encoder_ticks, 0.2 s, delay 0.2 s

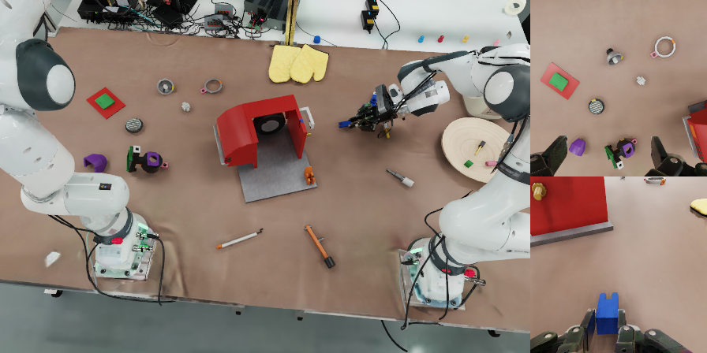R joints -10 34 19 -121 68 134 -142, 526 -273 31, -3 79 -62, 100 3 -1, 24. L joints 3 2 -9 -85 2 85 -3, 549 497 478, -6 4 -100, -2 -100 -4, 85. Camera -283 28 1110, 44 3 -90, 9 -100 1
1938,2435,2266,673,2820,3576,432,24,2077,2070,1951,1083,2075,3013,2016,85

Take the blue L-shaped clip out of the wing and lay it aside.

1938,2437,2261,665,2824,3594,428,42,2077,2070,1951,1083,2075,3013,2016,85
